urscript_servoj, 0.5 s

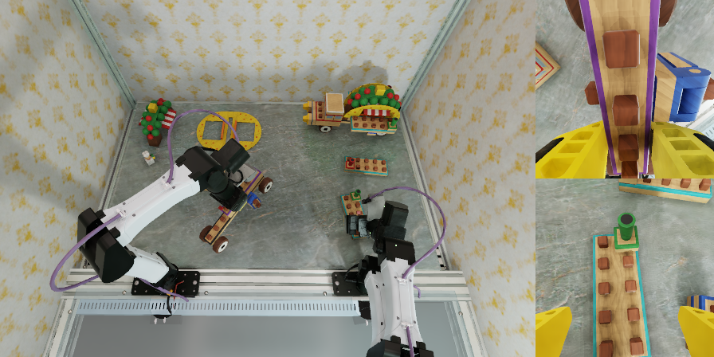R joints -13 26 15 -38 -10 -13, 191 -317 69, 67 3 -74, 7 -100 2, 90. L joints -41 83 77 -71 4 -6, 201 94 182, 12 -20 -97, -63 -77 8, 31. Camera -165 3 954, 49 -1 -87, 0 -100 1
servoj([-0.2307, 0.4517, 0.2699, -0.6691, -0.1797, -0.2250]) # right
rq_move(10) # right
servoj([-0.7113, 1.4460, 1.3380, -1.2306, 0.0651, -0.0981]) # left
rq_move(170) # left

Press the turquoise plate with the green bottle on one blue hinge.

servoj([-0.2313, 0.5450, 0.2079, -0.4856, -0.2452, -0.2689]) # right
rq_move(11) # right
servoj([-0.7113, 1.4460, 1.3396, -1.2306, 0.0651, -0.0981]) # left
rq_move(255) # left
